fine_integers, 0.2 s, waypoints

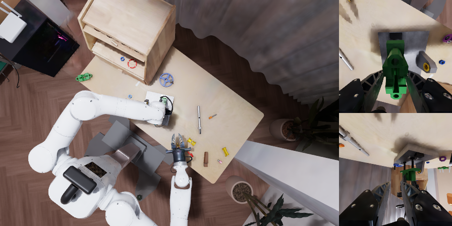R 387 -227 164, 71 60 -36, -65 76 -3, 24. L 467 -51 139, 15 6 -99, -38 92 0, 44. Camera 429 -148 1280, 4 3 -100, 58 -81 0
38677,-22719,16400,-7008,18352,4410,2426,46678,-5068,13941,-5807,29210,483,4395

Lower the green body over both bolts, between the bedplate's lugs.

38670,-22715,16403,-6996,18390,4389,2414,46600,-4909,11568,-5816,29204,523,0
